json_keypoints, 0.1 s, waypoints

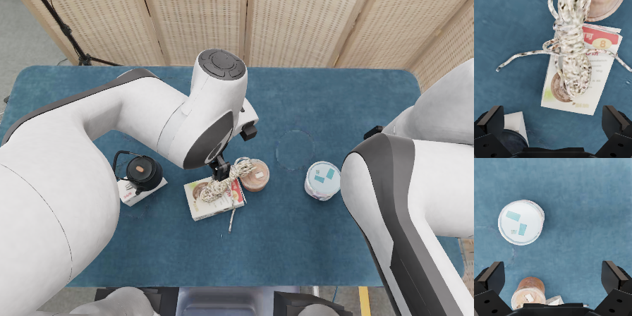R 329 -255 309, 1 0 -100, -100 2 -1, 85. L 379 69 193, -10 14 -99, -82 -57 1, 85. Camera 147 -14 850, 35 2 -94, 9 -100 1
{"right": {"points": [328.0, -254.5, 429.1, 381.3, -255.7, 309.4, 276.4, -253.3, 308.8]}, "left": {"points": [391.4, 52.3, 311.2, 336.1, 38.7, 193.3, 422.4, 98.5, 192.7]}}

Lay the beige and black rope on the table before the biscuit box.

{"left": {"points": [409.8, 23.9, 286.6, 354.0, 8.5, 169.1, 434.8, 75.5, 168.8]}}
